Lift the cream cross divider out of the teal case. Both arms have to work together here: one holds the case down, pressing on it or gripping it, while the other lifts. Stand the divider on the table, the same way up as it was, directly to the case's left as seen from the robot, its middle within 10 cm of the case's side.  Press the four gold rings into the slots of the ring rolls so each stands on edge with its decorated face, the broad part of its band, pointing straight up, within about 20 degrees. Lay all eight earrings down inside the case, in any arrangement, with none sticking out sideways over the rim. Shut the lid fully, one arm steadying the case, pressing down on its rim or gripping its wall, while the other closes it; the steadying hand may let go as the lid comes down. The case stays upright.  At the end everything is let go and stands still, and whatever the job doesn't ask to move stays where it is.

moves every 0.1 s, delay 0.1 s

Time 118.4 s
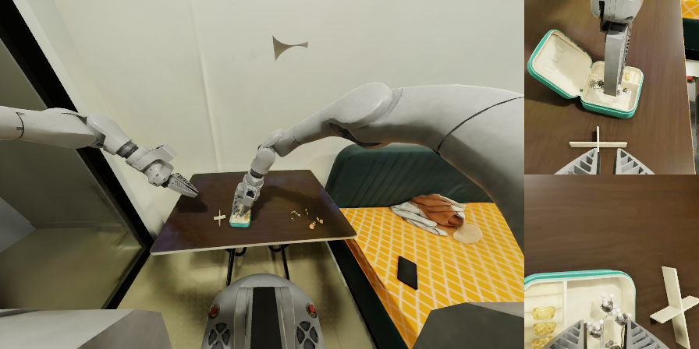C532 R470639373460592505408460501027e560524323 L431602368560579512520499402010e388498280 E500533

R497507500
R499504501
R499502501
hold
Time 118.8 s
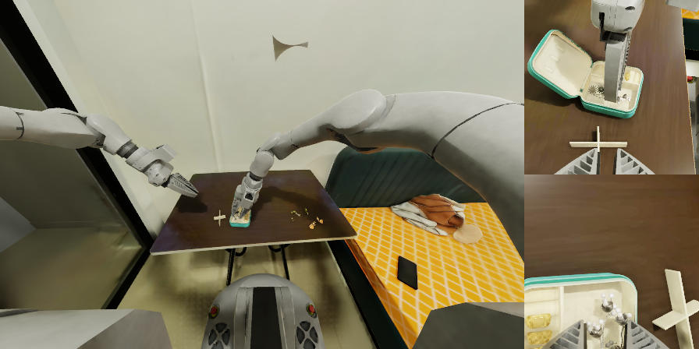C532 R470641373460592505408460501027e559526323 L430602369560579512520499402010e388498279 E500533

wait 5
R500500500500500500514
hold
hold
R502501500500500500493
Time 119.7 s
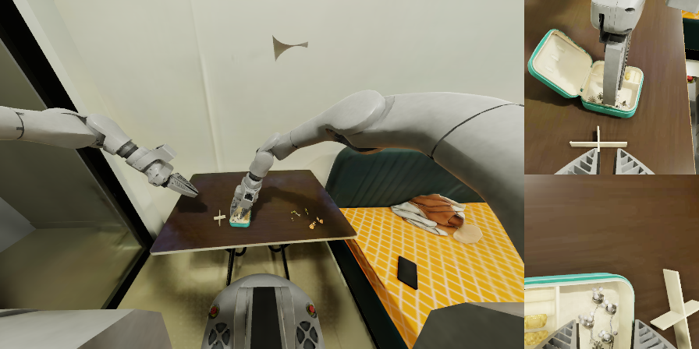C532 R469640373460591505409460501039e559526323 L430602369560579512520499402010e388498279 E500533

R502501500500500500495
R501500500500500500495
hold
hold
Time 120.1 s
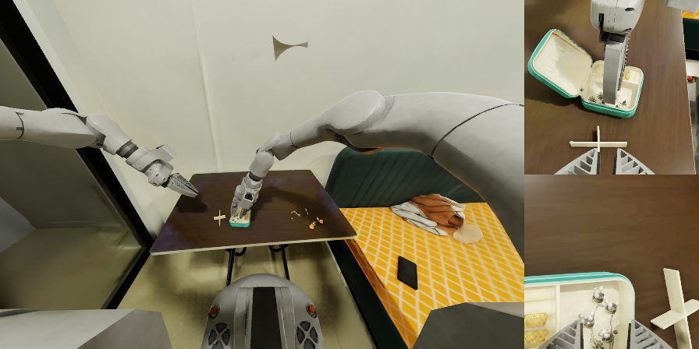C532 R469641373460591505408460501032e559525323 L430602369560579512520499402010e388498279 E500533

hold
R506488500
R511475500
R531479501499503497500
R548492500498507494500
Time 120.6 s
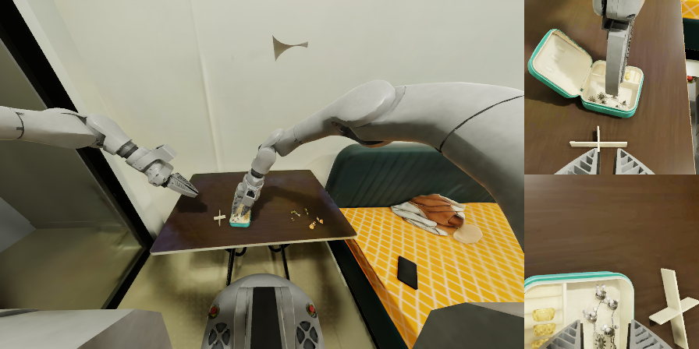C532 R478636372463593504407462504032e565519323 L430602369560579512520499402010e388498279 E500533

R556497500498508493500
R556496500499508494500
R555496500499509494500
R554496500498509494500
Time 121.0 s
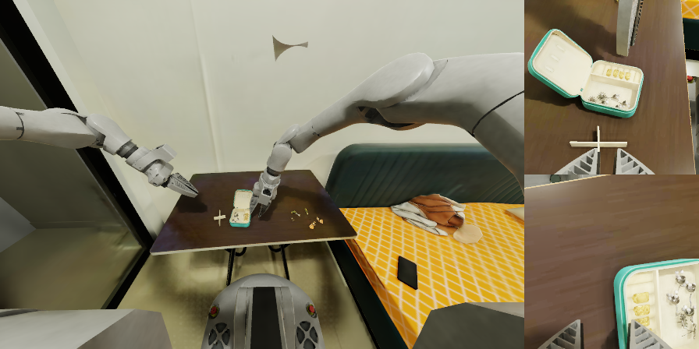C532 R498636371471596506405471514032e573511321 L430602369560579512520499402010e388498279 E500533

R555497500498508493500
R555497499498508493500
R554497499499509494500
R554497499499509494500
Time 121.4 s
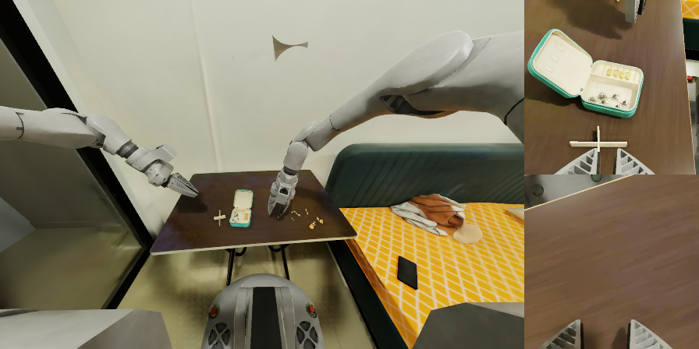C532 R524636371483598506405482527032e582505317 L430602369560579512520499402010e388498279 E500533

R554497499498509494500
R554497499498508494500
R554497499498508494500
R553497498498508494500
